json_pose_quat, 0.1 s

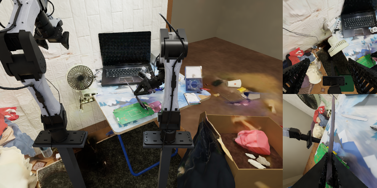R 256 -89 71, -14 85 -51, 62 -33 -71, 12. L 275 270 317, 47 0 -88, 0 -100 0, 94. Camera -518 -122 625, 81 1 -59, 1 -100 0
{"right": {"position": [0.256, -0.089, 0.071], "rotation": [0.481, -0.809, -0.320, -0.104], "gripper": 0.012}, "left": {"position": [0.275, 0.270, 0.317], "rotation": [0.002, -0.970, 0.001, -0.243], "gripper": 0.094}}

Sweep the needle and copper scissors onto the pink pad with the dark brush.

{"right": {"position": [0.256, -0.111, 0.065], "rotation": [0.455, -0.815, -0.348, -0.084], "gripper": 0.000}}
